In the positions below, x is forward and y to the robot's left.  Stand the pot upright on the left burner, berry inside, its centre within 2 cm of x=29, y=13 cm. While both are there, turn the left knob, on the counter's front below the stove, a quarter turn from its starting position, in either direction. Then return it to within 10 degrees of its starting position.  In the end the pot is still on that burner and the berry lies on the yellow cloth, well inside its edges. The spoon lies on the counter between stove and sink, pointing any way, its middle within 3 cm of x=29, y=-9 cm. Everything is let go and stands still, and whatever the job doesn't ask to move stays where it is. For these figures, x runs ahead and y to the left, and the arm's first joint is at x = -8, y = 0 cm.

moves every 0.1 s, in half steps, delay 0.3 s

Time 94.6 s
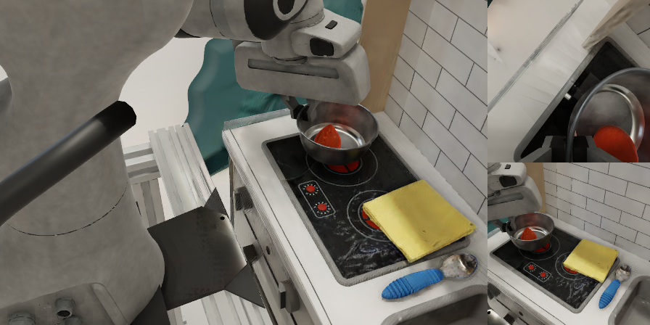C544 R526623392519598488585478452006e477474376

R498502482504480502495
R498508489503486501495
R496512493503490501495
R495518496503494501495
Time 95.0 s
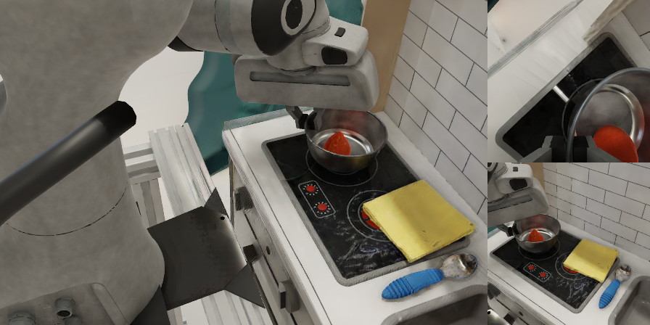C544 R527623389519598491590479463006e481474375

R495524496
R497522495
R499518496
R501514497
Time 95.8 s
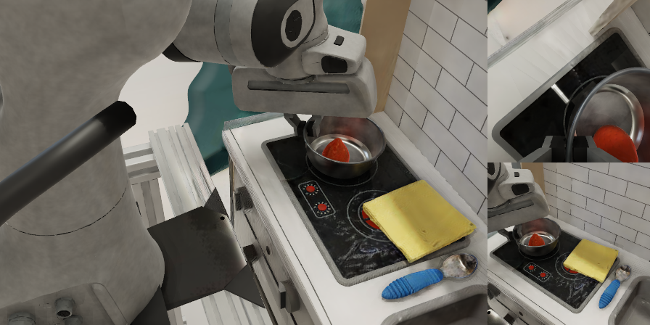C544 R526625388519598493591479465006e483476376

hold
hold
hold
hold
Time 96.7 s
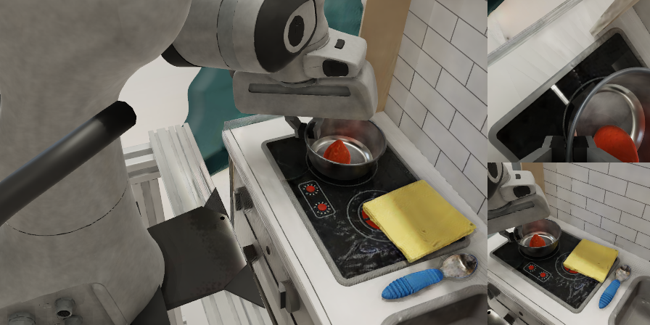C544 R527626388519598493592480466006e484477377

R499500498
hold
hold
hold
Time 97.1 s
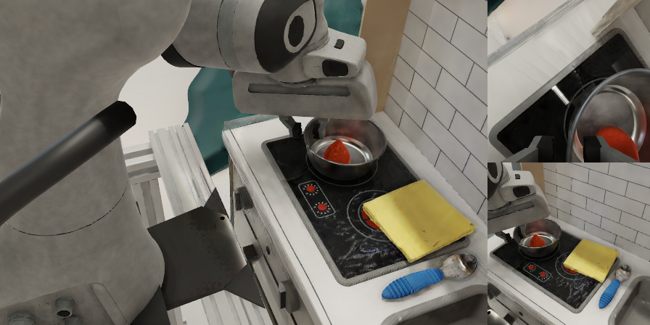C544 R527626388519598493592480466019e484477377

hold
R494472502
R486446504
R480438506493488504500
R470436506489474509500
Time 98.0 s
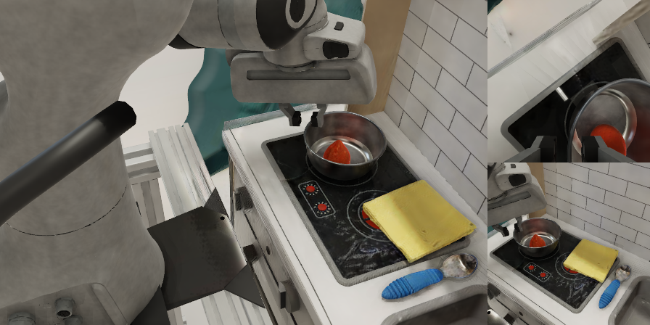C544 R525620390517598488595480475019e479472372

R463470498476450518500
R465474502476450518500
R469480504477448520500
R472484504476448521500
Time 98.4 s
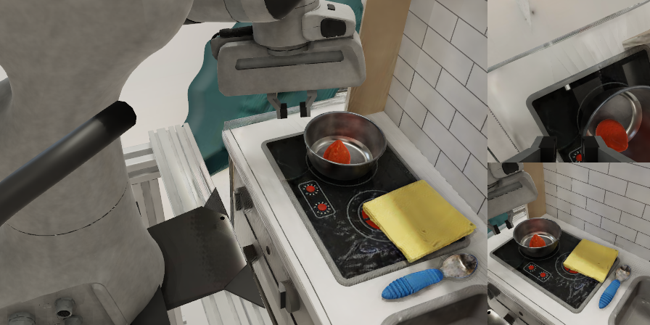C544 R520617389512597479599487499019e476467367

R473486503476448521506
R473488503476448521506
R476488504476450521506
R476490504476450521500
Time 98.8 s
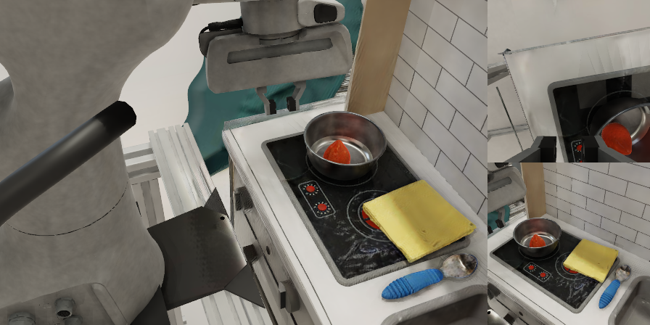C544 R515615390510594469597498524021e475466365

R476490504476450521500
R474492505477448523500
R473494503475448524505
R473496503474448522505
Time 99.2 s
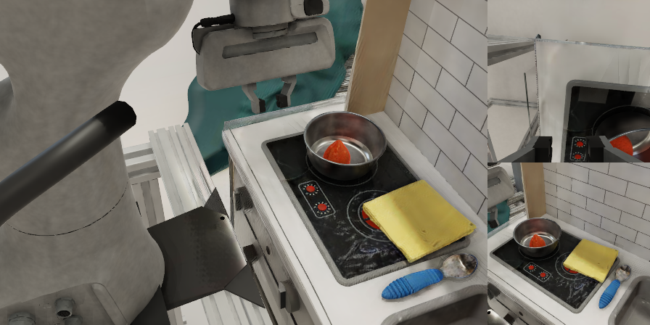C544 R512615390511590459588510545026e474466365

R476498504474450522505
R476500504474450522500
R477502506473450521500
R477504506473448521500
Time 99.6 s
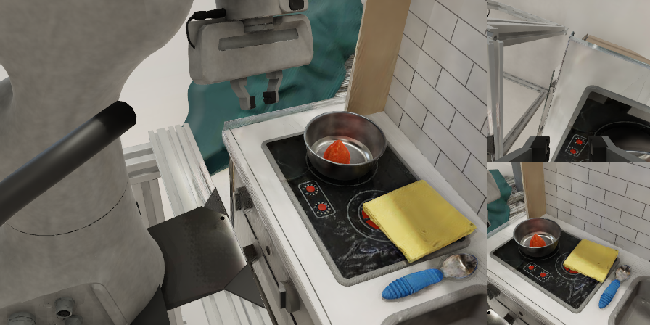C544 R507614390513586450573525563030e473466366

R477504506471448522505
R476506504471448522505
R476506507471448522506
R476506507471448522500
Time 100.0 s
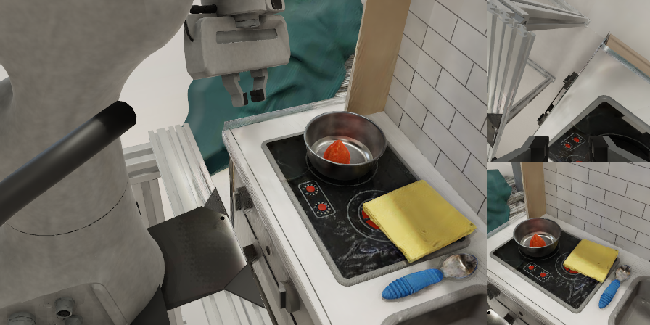C544 R504613391519580443554540574032e472467368

R476508507471448522500
R476508507471450522500
R477508506471450522505
R479510504471450522505
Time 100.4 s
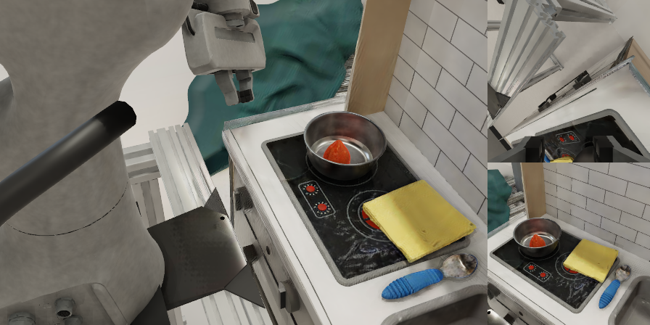C544 R501613391526574438531554578037e470469371

R479510504470448523505
R479510504470448523500
R480512506468448521500
R482512505468450521500
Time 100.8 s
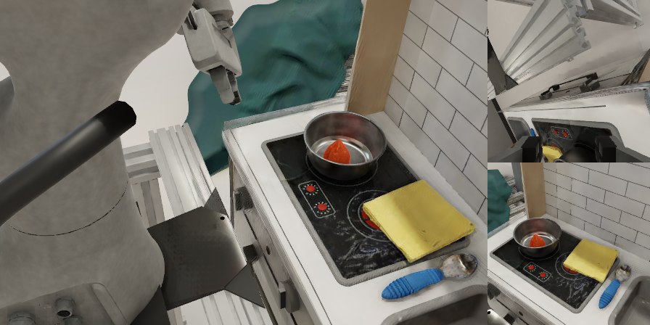C544 R498614392535569436508566575041e468471373

R474520505463462513507
R468530507455474504507
R468544507448484494507
R468558509445490489500
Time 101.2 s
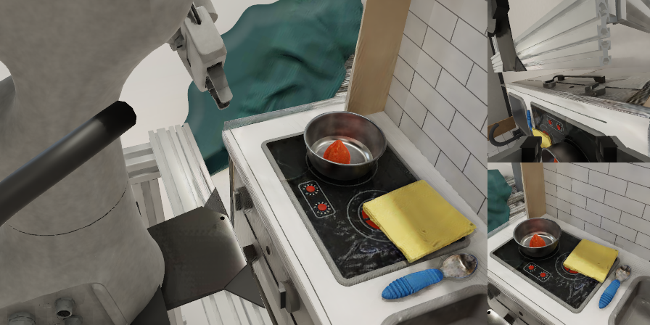C544 R496615392544563436486575564045e466474377

R473574506441494487507
R476582504441498487505
R481586501441500487506
R483586499441502487500
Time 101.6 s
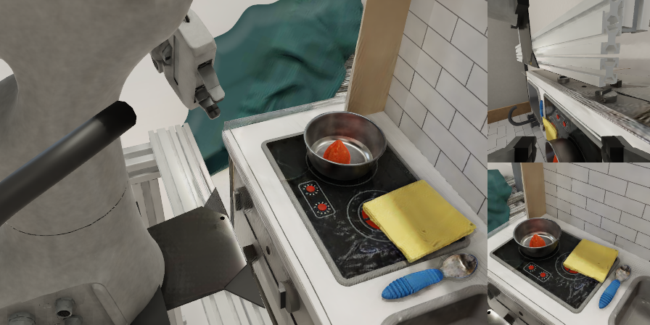C544 R492619393554543427487589544052e462485386

R489594495446502488500
R493602490450502490500
R495600489457504493500
R498596482462504494500
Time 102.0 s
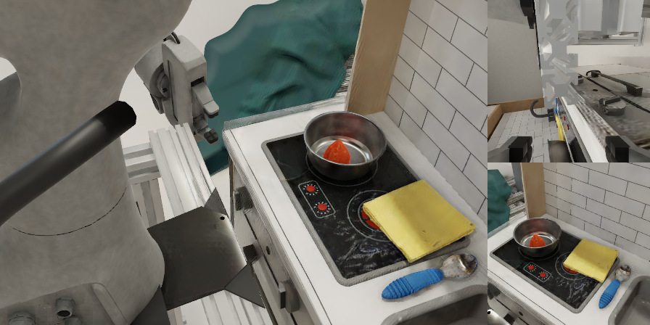C544 R492628392558517420496598518057e458505398

R501588483468504495500
R499576484471504496500
R498564487474504498500
R496544493481504501500
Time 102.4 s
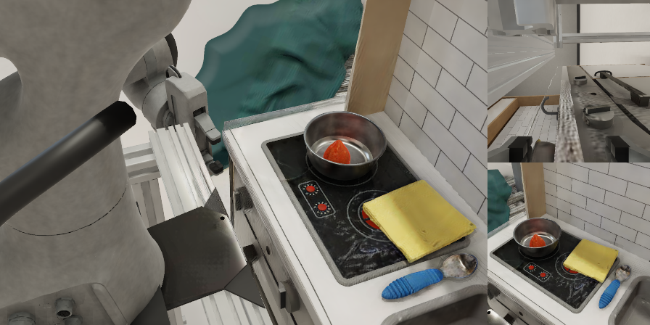C544 R493641389559499420503600501057e457525403

R497536495488506503500
R498528494491506504500
R498522494493506504500
R499520491493506504500
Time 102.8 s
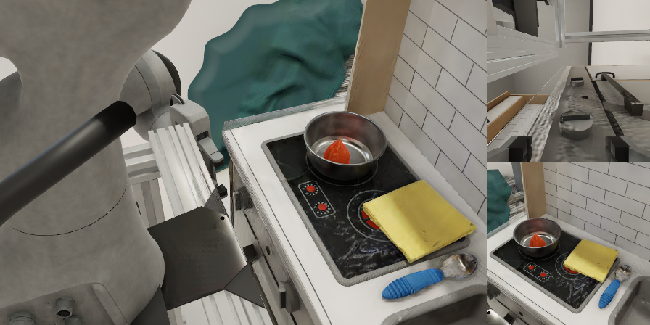C544 R494649386559491420506600493057e456537404

R499520488496506505500
R499520488496506505500
R499520488496506505500
R499520488496506505500
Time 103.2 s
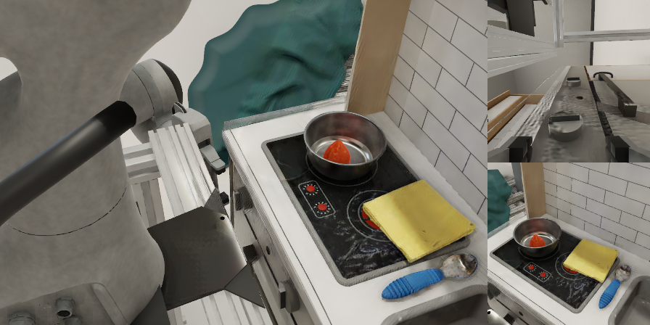C544 R495652385559490420506599492057e457541404

R499516491497506507500
R497514495497506507500
R496510498499506506500
R496508498499506506500
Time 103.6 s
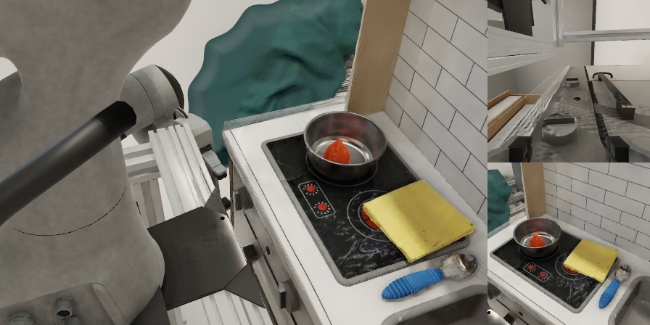C544 R495653384559488420506599490057e457543404

R496508498499506506500
R495508496499506506500
R495508496499506506500
R498506497499504506500
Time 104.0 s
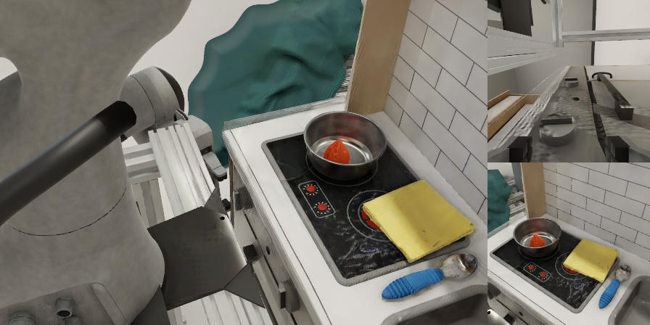C544 R495654384559489420506599491057e457543404

R499506498
R500504500
hold
hold
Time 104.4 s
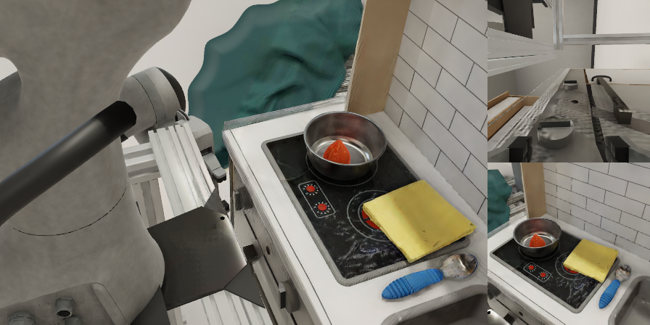C544 R495654384557489419504599489057e457544403

hold
hold
R504498488
R509498474
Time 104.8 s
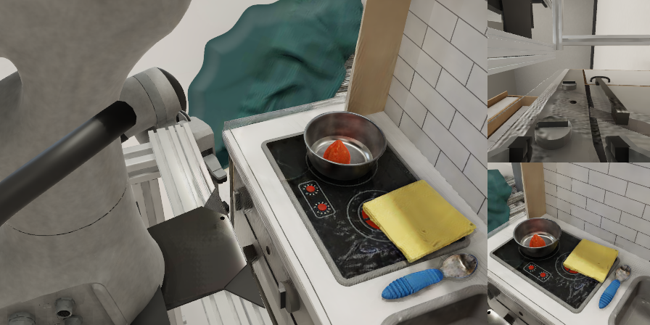C544 R495655384557490419503599490057e457544403

R513496462
R515492454
R515490458
R515488466
R514486471
R514484474
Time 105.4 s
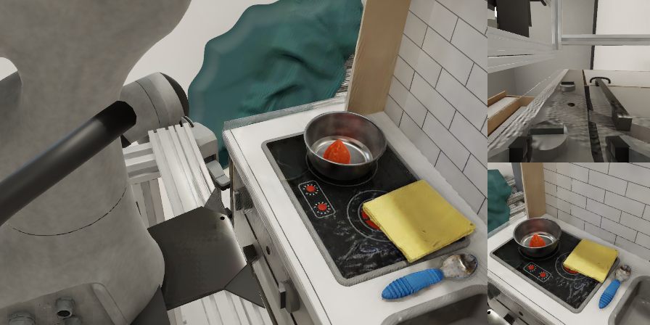C544 R497655379557489419502599489057e457544403

R511484473
R509484474
R509486477
R508488480506498498500
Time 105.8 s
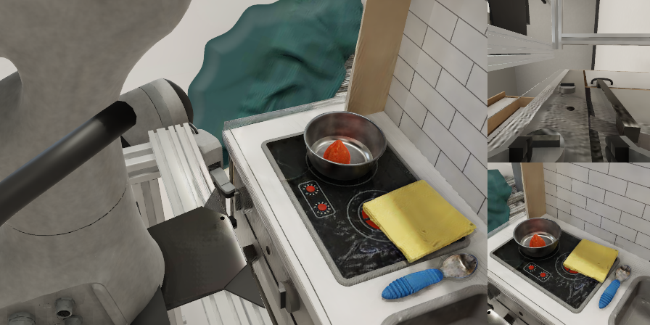C544 R498656376557489419503599488057e457544404

R509490482506498498500
R508492480
R510494479
R510496479
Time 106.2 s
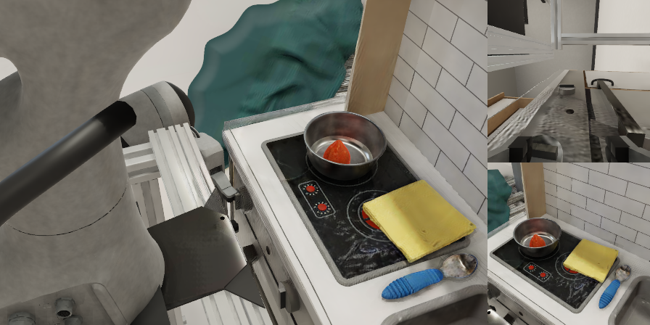C544 R499656375557489418503599489057e457544404

R510498479
R510500479
R508500480
R508500480
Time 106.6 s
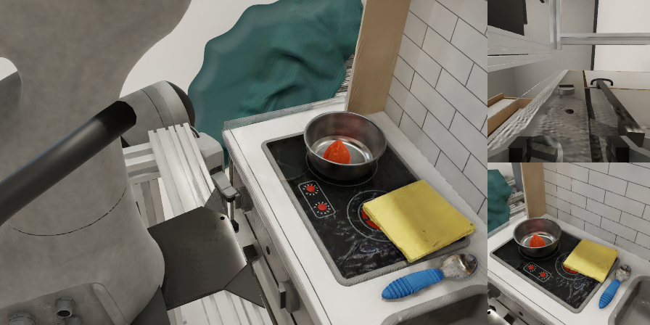C544 R499656375557489418503599489057e457543404

R508500480
R508500480
R508500480
R508500480
R508500480
R508500483
R506500487
R502500492
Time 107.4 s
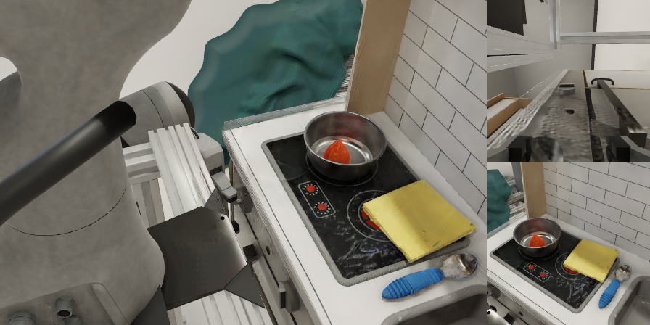C544 R499655374557489419504599489058e458543404

R499500496
hold
hold
hold
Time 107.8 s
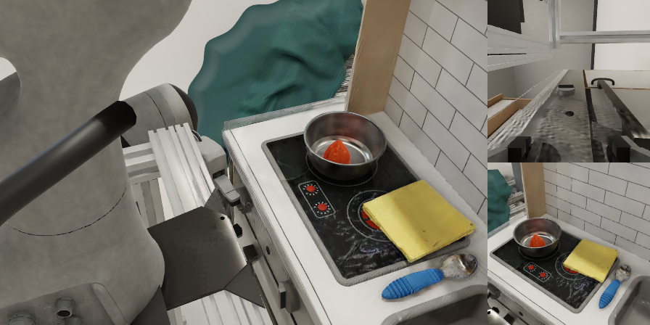C544 R500655372557489419504599490058e459543404

hold
hold
hold
hold
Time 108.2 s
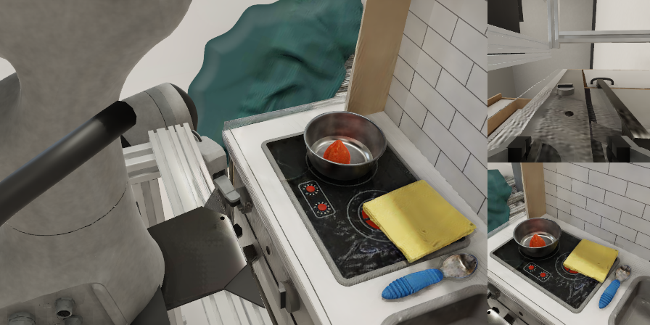C544 R500655372558490419504599490058e460542404

R492492498
R489484498497500499500
R486482504
R486480514494500499500
R487482528
R492482534495500496500
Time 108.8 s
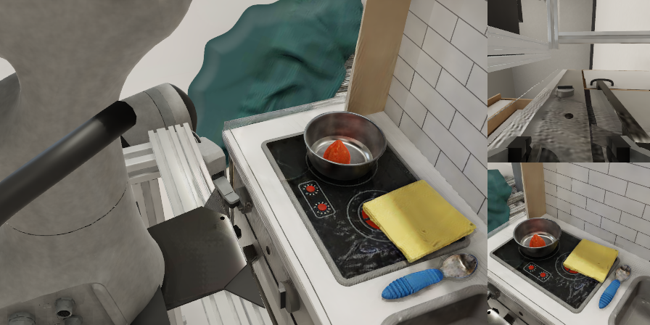C544 R499655371558490419503599490058e460542404

R492484539495500496500
R495484539492500496500
R497488538491500494500
R497492536489500495500
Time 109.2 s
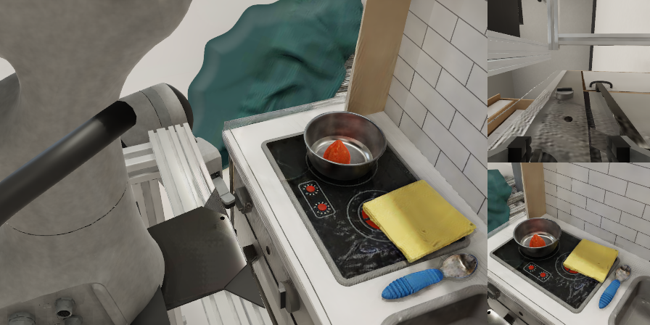C544 R498656372558491419502600491058e460542404

R498496533489500495500
R499496527488500496500
R498496523488500496500
R499494520488500496500
